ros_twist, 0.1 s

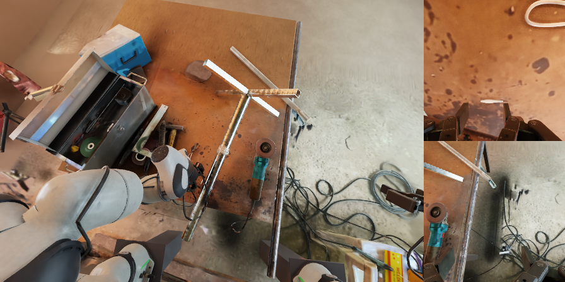R 348 -445 413, 50 2 -87, -4 -100 -4, 88. L 366 133 29, -11 -32 -94, 94 -33 0, 50. Camera 266 43 934, 33 5 -94, 9 -100 -3

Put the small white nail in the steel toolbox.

right_twist: {linear: {x: 0.000, y: 0.000, z: 0.000}, angular: {x: 0.00, y: 0.00, z: 0.00}}
right_gripper: {position: 0.088}
left_twist: {linear: {x: -0.003, y: -0.004, z: -0.013}, angular: {x: 0.00, y: 0.00, z: 0.00}}
left_gripper: {position: 0.050}
